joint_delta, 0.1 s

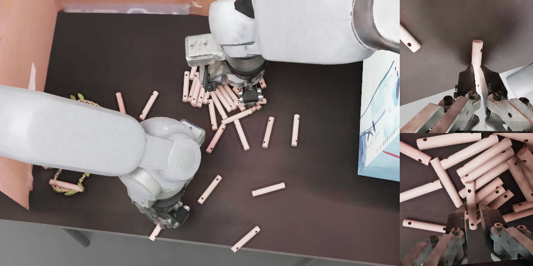R joints 40 85 -121 72 73 -32 -33, 519 -106 23, 0 -12 -99, 100 -1 0, 19. L joints -36 -76 108 -104 -147 30 -39, 306 77 10, -10 8 -99, -59 -80 0, 8. Camera 105 27 1014, 34 -3 -94, -10 -100 0

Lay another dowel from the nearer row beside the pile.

R519491502523501496501505 L500500500500500500500492
